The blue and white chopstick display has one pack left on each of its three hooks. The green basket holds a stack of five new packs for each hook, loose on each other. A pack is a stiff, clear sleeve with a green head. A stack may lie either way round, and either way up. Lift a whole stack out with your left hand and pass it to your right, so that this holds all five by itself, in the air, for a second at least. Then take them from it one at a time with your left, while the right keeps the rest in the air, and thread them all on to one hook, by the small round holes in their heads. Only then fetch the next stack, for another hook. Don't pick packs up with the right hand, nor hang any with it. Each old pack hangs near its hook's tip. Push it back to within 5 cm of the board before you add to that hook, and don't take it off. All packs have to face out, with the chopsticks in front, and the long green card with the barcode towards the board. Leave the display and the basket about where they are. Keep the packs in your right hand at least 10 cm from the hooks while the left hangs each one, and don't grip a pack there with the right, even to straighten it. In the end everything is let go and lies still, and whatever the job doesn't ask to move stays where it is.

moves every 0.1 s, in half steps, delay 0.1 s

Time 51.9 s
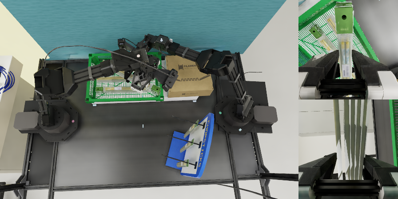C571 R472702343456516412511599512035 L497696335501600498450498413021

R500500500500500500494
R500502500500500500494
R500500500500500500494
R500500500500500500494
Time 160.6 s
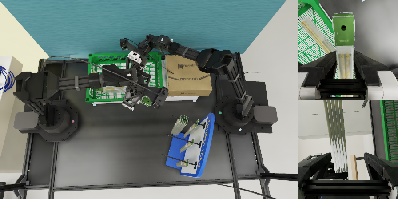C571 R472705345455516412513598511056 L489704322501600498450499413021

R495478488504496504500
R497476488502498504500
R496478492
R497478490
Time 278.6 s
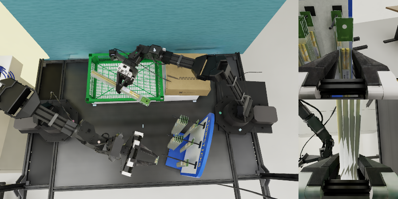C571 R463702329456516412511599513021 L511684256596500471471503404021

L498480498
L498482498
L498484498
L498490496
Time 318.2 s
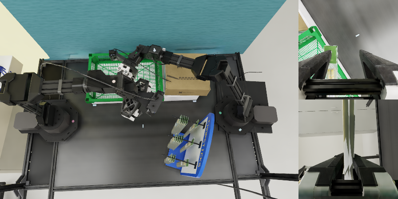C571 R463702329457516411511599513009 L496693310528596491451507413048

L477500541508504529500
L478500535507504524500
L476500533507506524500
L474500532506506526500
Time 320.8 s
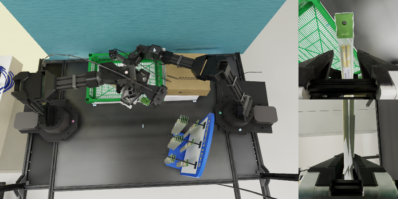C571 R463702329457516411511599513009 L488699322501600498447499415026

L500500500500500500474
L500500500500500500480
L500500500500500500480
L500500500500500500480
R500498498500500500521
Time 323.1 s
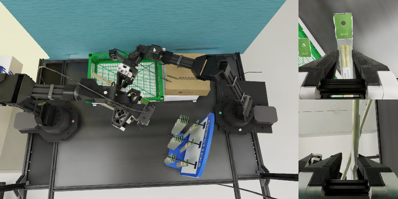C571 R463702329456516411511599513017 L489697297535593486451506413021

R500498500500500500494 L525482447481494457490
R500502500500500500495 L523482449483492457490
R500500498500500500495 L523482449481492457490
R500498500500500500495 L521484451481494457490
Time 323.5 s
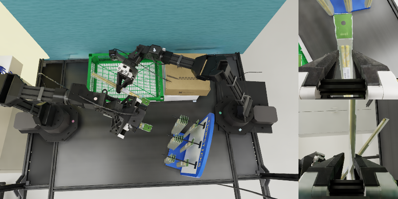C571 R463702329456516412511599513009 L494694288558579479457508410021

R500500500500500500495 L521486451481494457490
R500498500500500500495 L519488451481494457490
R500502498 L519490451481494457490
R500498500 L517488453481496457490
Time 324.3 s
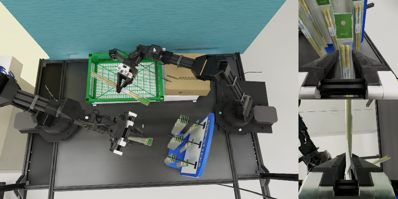C571 R463702329456516412511599513003 L500688272589534470466507406021

L517488459482496459490
L517486459482498459490
L519484459482498461490
L514492473487498475490
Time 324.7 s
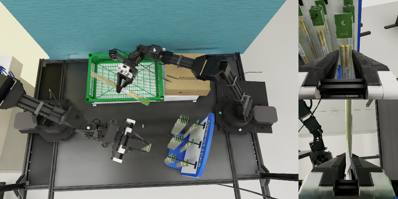C571 R463702329456516412511599513003 L503683265595507470470504405021

L519504483493498486490
L525516491
L529514492
L527504492
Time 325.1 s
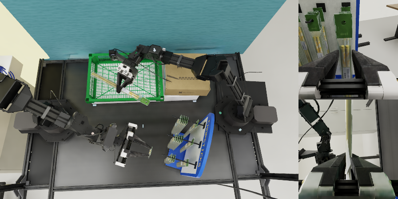C571 R463702329456516412511599513003 L506685263596502471471503404021

L525498491498502494490
L526500496498500494490
L526498500496498494490
L526498500
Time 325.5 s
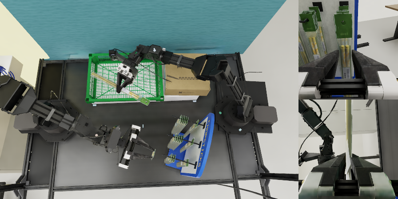C571 R463702329456516412511599513003 L508686262595500470470503405021

L520496501
L516494503
L512494503
L512494503
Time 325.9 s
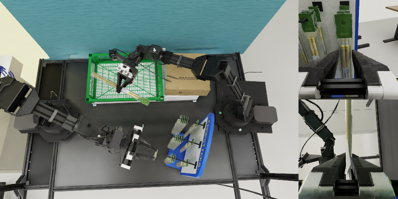C571 R463702329456516412511599513003 L510686261596500470470503405021

L510492501
L508494502
L504498500
L502498502
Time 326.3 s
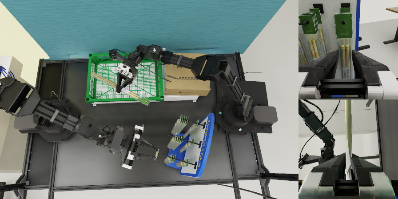C571 R463702329456516412511599513003 L511685262596498471471503404021

hold
hold
L506502496
L510502495
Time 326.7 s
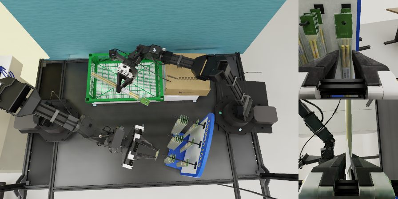C571 R463702329456516412511599513003 L511686262596498471471503404021

L508502494
L510504497
L512504497
L514506495
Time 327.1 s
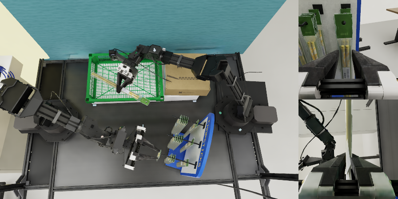C571 R463702329456516412511599512003 L513686261596498471471503404021

L514506497
L514506495
L510506497
L506502498
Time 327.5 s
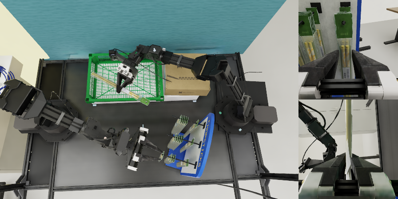C571 R463702329456516412511599513003 L516687260596499471471503404021

hold
hold
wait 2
L506502498
L512504495
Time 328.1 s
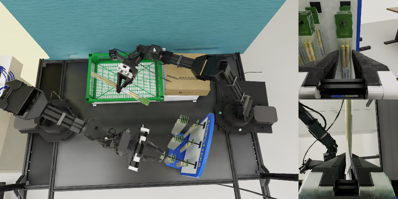C571 R463702329456516412511599513003 L516687260596498471471503404021

L522506495
L527504492
L527502492
L525500491
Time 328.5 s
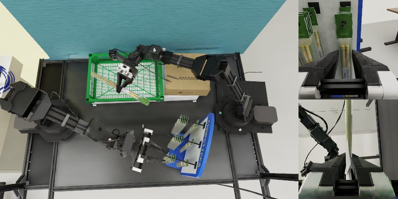C571 R463702329456516411511599513003 L520688259596498471471503404021

L516500495500502500514
L506502496500502500512
L502500500500500500510
hold
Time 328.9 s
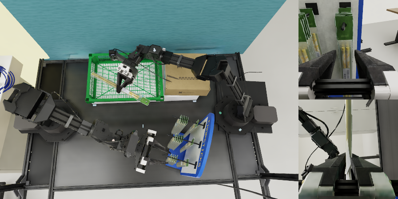C571 R463702329456516411511599513003 L522688258595498470470503405031

hold
hold
L480502505500500500517
L459502512500500502517
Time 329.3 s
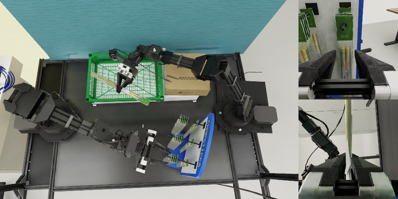C571 R463702329456516411511599513003 L522688258596498471471503404038

L453500523507500512510
L458498534513500523500
L471502544518500533500
L479506553522500539500
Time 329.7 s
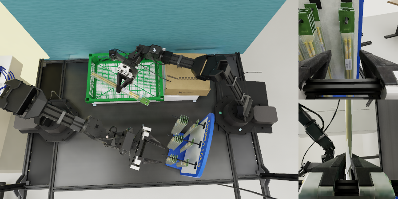C571 R463702329456516411511599513003 L516689263595511471470504405048

L481508557522500541500
L480496559520502539500
L476492559520502539500
L474492559518502541500
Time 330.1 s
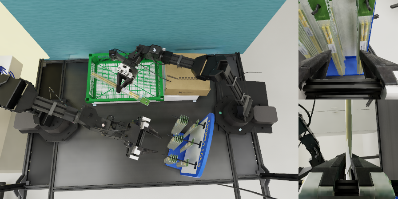C571 R463702329456516411511599513003 L513692273588539474468509406048

L470490558518504541500
L470490560518504541500
L470488564518504541500
L470490566516504541500
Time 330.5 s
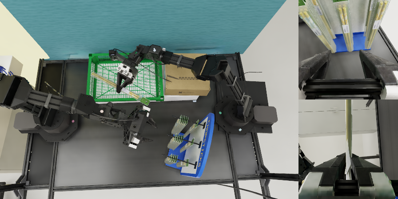C571 R463702329456516411511599513003 L508693284574563478464509407048

L468492566518506541500
L470498568517506543500
L472506568517506543500
L474506571517506543500
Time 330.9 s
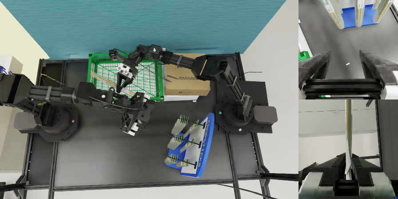C571 R463702329456516411511599513003 L502692296555582483459509409048

L472506568517508545500
L470504570515508545500
L468504572515506545500
L466504572515506545500
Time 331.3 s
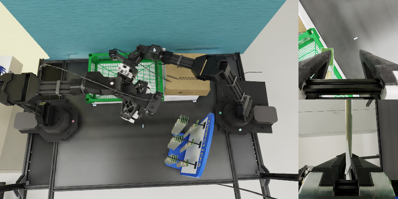C571 R463702329456516411511599513003 L496693309531595491454506412048

L475502547510504529500
L476502539506504526500
L474504536506504526500
L472504538506504528500
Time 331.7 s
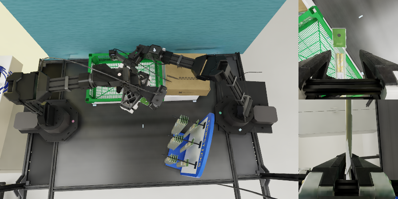C571 R463702329456516411511599513003 L491694317513599496451502413048

L480502525505502518500
L487510513503502510500
L494518506502502506500
L494522502500502506500
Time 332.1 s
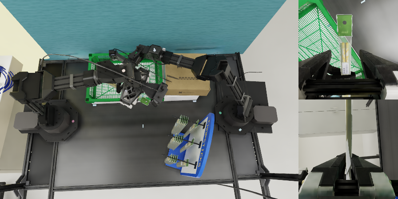C571 R463702329456516411511599513003 L489694321505600498451501413048

L490526501500502506500
L490526503500502506500
L490526503500502506500
L490526501500502506500
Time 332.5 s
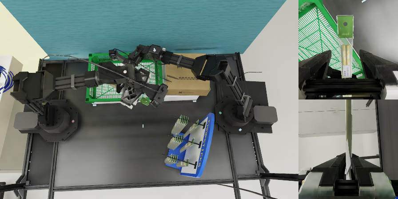C571 R463702329456516411511599513003 L489697321504600498450501413048

L492522502500502506500
L492518502500502506491
L490512501500502506491
L492510500500502504494
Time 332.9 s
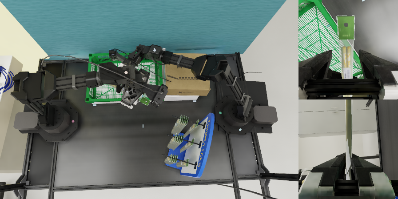C571 R463702329456516411511599513003 L489699322503600499450500413040

L492510500
L492510498
L496506500
L496502500
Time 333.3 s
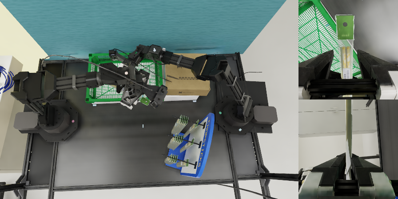C571 R463702329456516411511599513003 L488700322502600499450500414040

hold
hold
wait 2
L500500500500500500461
L500500500500500500461
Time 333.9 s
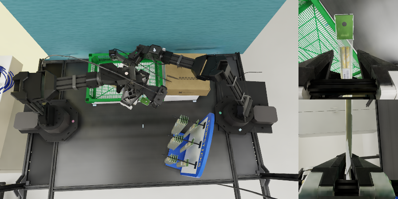C571 R463702329456516411511599513003 L488700322501600499450499414026

L500500498500500500474
L500500500500500500480
L500500500500500500480
L500500500500500500480
R500500500500500500521
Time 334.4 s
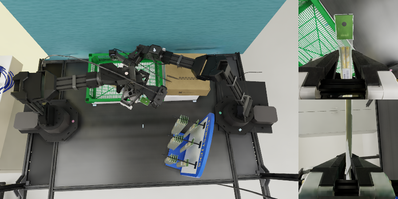C571 R463702329456516412511599513003 L488700322501600499450499414021

R502500500500500500521
R500500500500500500513
hold
hold
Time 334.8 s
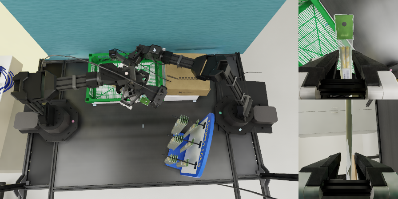C571 R463702329456516412511599513023 L488700322501600499450499414021

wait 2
L491500483
L480502465
L474498440498500496490
L471494422498500492490
L476496430498502492490
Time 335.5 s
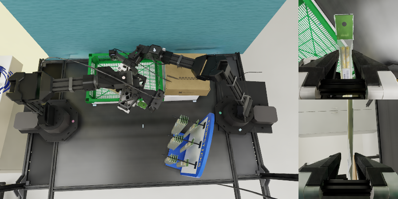C571 R463702329456516412511599513023 L484701315501600498450499413021

R502500500500500500533 L496492436495500480490
R502500500500500500533 L512490437490498467490
R500502502500500500520 L524484433484496459490
L526480433483496457490
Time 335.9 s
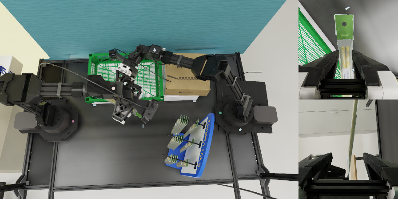C571 R463702329456516412511599513055 L484700304517598494451503413021

L524480435483494457490
L526478439483494457490
L526478441481494457490
L526478441481496457490
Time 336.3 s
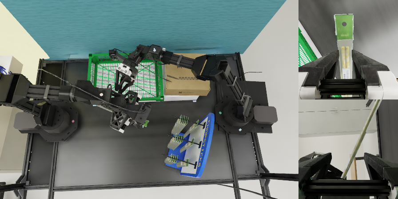C571 R463702329456516411511599513055 L489698295541590485455506411021

L525480445481496457490
L523480445481496457490
L525480445481494457490
L525482445481496457490
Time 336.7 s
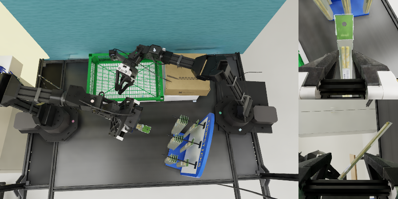C571 R463702329457516411511599513055 L494694286563574478459508409021

L525484445481496457490
L525484445481496457490
L523482447481498457490
L523480447481498457490
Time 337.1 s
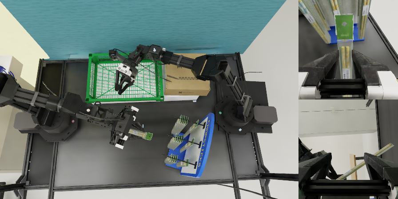C571 R463702329457516411511599513055 L499691278580553472463507407021

L521480449483496457490
L519482451482496459490
L517486451482498459490
L515486453482498459490
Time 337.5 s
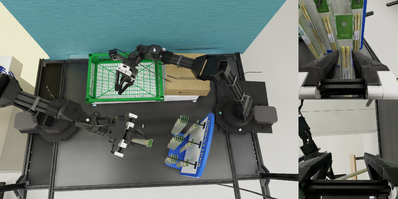C571 R463702329457516411511599513055 L502686270592527471468506406021

L515486455482498459490
L513488455480498461490
L520496467486498473490
L525506479493500486490
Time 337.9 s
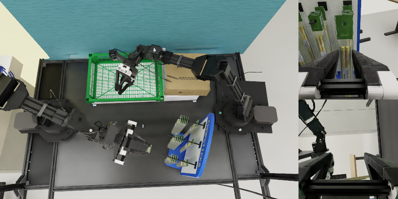C571 R463702329457516411511599513055 L505683264596502471470504405021

L525510487496500494490
L525504489496500496490
L525500491496500496490
L525500491
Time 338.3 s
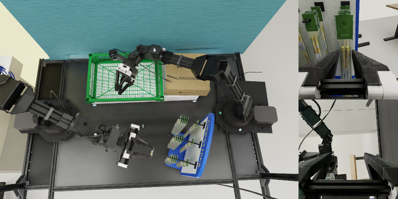C571 R463702329457516411511599513055 L508686262596501470470503405021

L524498493498500494490
L524498493496500494490
L520496497
L514492499
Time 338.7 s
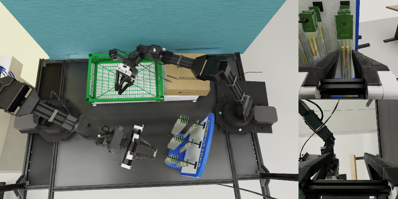C571 R463702329457516411511599513055 L510686262596500471471503404021

L510492497
L508492496
L508492496
L508492498
L506494498
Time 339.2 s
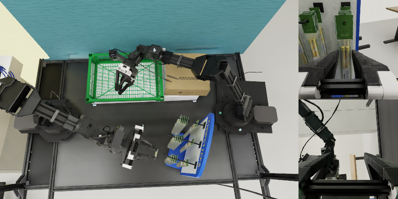C571 R463702329457516411511599513055 L511686261596499471471503404021

L504496498
hold
hold
hold
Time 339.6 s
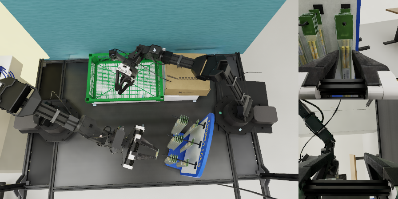C571 R463702329457516411511599513055 L512685261596498471471503404021

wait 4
L504500498
L510500499
L512502501
L512502501
L514508499
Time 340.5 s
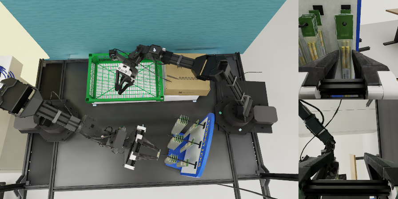C571 R463702329457516411511599513055 L513685261596498471471502404021

L512506497
L512506497
L514506497
L512504499
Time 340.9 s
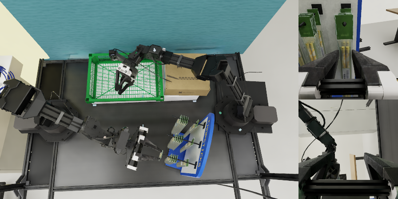C571 R463702329457516411511599513055 L516687260596498471471502404021

L506502498
hold
hold
hold
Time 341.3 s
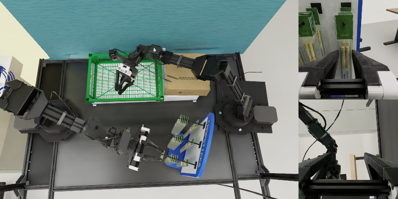C571 R463702329457516411511599513055 L516687260596498471471502404021

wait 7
L506504498
L512508495
L520506493
L527502492
L527500492
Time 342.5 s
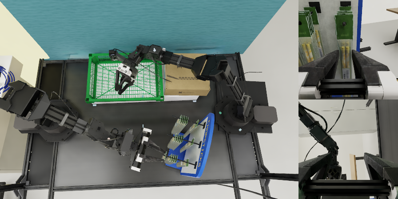C571 R463702329457516411511599513055 L519688259596498471471502404021

L526500494
L518498497502500500514
L508500500502500500512
L502502502502500500510
